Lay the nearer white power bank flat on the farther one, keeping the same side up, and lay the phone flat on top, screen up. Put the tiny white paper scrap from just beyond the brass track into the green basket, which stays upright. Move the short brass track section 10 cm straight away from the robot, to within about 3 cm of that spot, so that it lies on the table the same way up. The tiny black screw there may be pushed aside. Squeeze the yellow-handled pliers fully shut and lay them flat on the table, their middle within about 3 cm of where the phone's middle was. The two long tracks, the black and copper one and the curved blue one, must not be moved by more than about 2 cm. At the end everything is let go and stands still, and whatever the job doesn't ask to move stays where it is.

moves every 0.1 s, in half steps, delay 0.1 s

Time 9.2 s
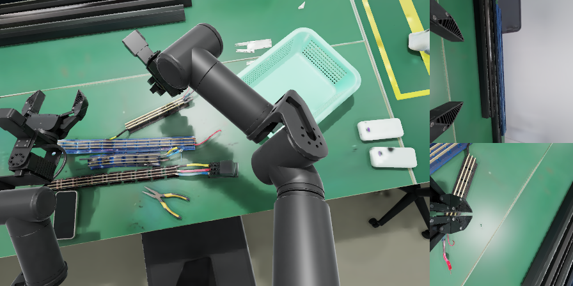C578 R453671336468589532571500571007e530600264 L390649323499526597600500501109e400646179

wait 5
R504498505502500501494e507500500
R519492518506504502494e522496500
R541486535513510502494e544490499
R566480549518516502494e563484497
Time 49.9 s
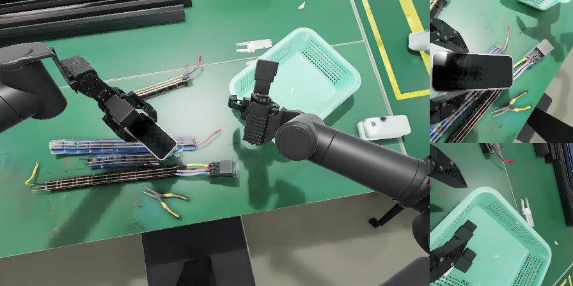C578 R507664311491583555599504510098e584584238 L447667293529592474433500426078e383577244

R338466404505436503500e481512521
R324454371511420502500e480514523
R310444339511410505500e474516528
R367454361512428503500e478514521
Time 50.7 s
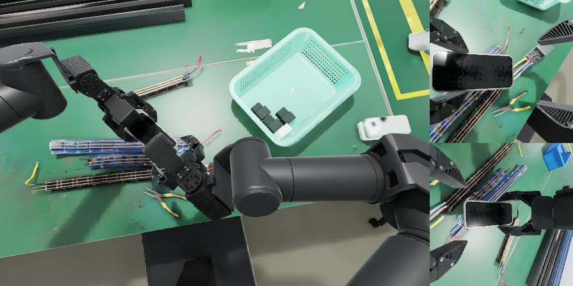C578 R466652275453577543567500574098e578587245 L447667293529592474433500426078e383577244

hold
hold
hold
R494510505
R487520513
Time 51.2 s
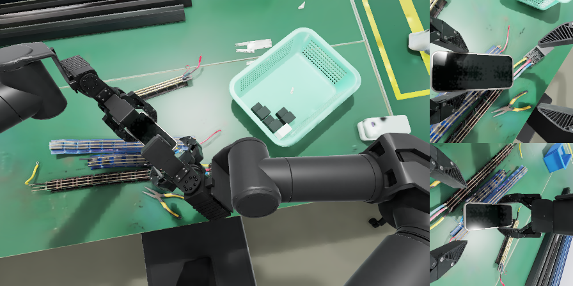C578 R465652276453577544567499574098e576589246 L447667293529592474433500426078e383577244

R476538518
R471546521
R479536513
R483528510
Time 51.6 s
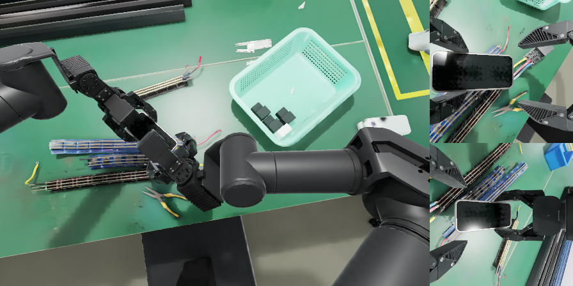C578 R461659280453577544567499574098e573592249 L447667293529592474433500426078e383577244

R483526510
R485526511
R487522508
R489518505
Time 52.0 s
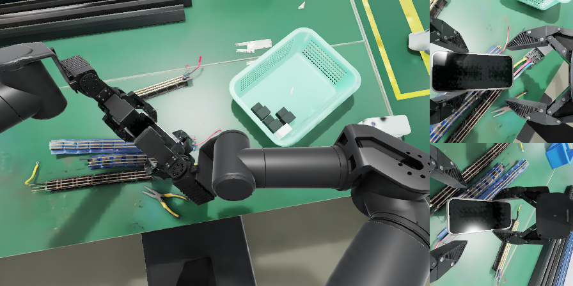C578 R458663283453577544567499574098e569594250 L447667293529592474433500426078e383577244

R491516503
R492514504
R492514504
R492514504
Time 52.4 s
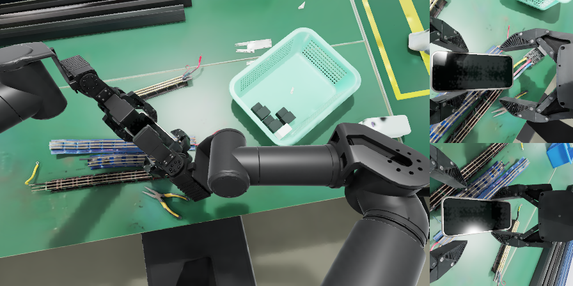C578 R457665284453577543567499574098e567596251 L447667293529592474433500426078e383577244

R493512503
R496508499
R498504499
hold
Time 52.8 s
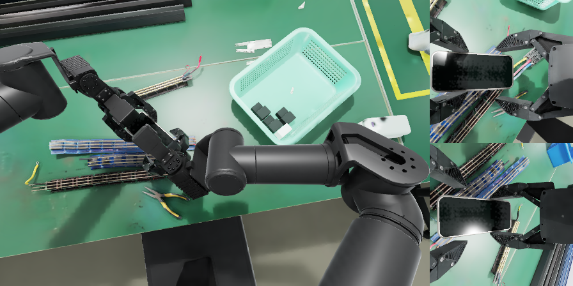C578 R456666284453577543567500574098e567596252 L447667293529592474433500426078e383577244

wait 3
R499502497499500502460
R499502497499500502460
R503502499500500500460
R500500500500500500460
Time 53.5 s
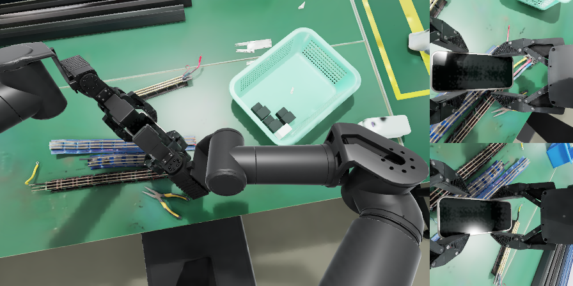C578 R456667284452577543567500574078e567596251 L447667293529592474433500426078e383577244

R500500500500500500460
R500500500500500500460
hold
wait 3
L500500500500500500520
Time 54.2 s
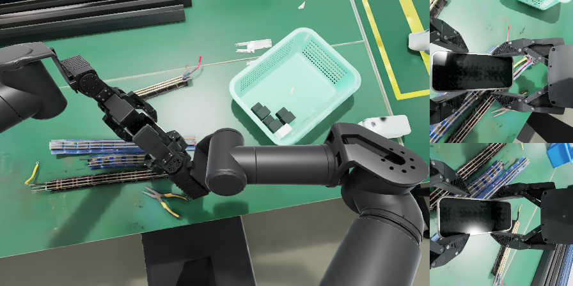C578 R456667284452577543567500574078e567596251 L447667293529592474433500426078e383577244

L500500500500500500520
L500500500500500500517
L500500500500500500508
L489474509
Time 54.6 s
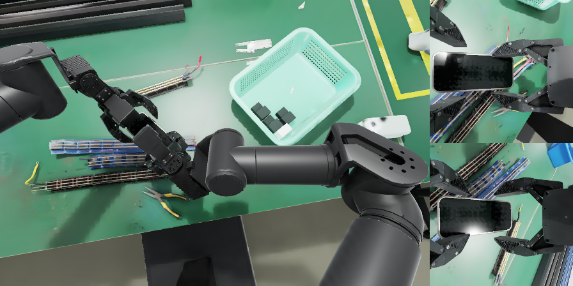C578 R456667284452577543567500574078e567596251 L447667293529592474433500426096e383577244

L477448520
L473438530
R535472502 L469426535
R571446502 L464414536
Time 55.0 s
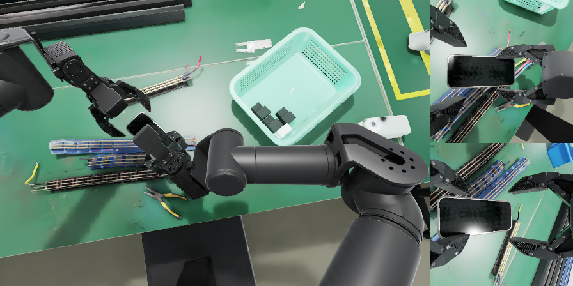C578 R458666283452577542567501574078e570594249 L442656296529592472432499427096e382574244

R578438510 L475442529
R565444508 L493480514
R553454504
R533468505
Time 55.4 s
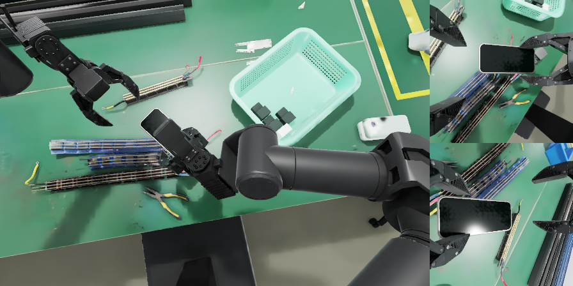C578 R473655284453577543567500574078e581585242 L439649300529592474433501426096e381571244

R527474504
R527476499
R528476505
R522480503
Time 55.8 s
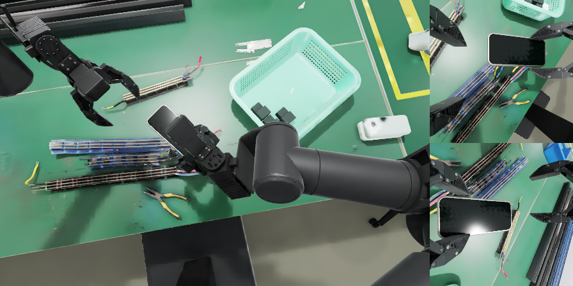C578 R478651285452577543567500574078e585582238 L439649300529592474433500426096e381571244

R516484501
R513488502
R512488501
R512488501
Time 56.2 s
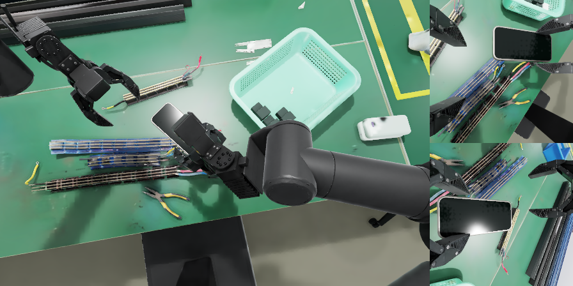C578 R481649285453577543567500574078e588579235 L439649300529592474433500426096e382571244

R512488501
R511490502
R504494501
R500496500
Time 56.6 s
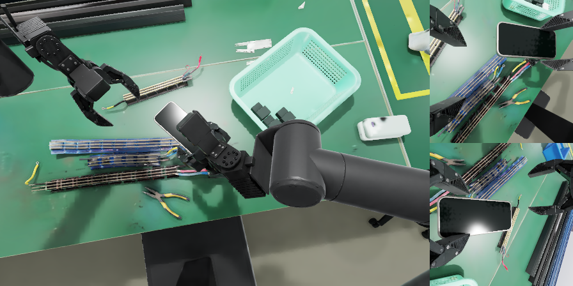C578 R483647285453577543567500574078e589578233 L439649300529592474433500426096e382571244

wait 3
R506500509499504502490e501498498
R524506536495518504490e505498493
R557516573491540506490e507498490
R598528608490562508490e508498484
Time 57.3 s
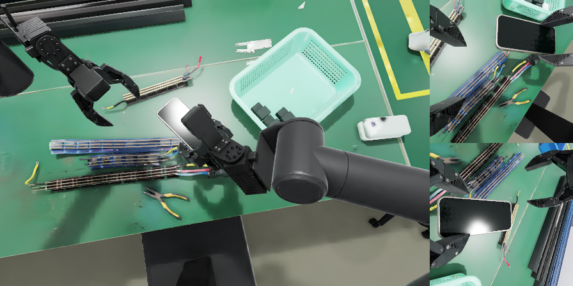C578 R487648292456577547576505564078e590578231 L439649300529592474433500426096e382571244

R647542629487580508490e512498479
R700554636486594507490e514496476
R757564627486606503490e514496473
R811566598489616498490e515496471
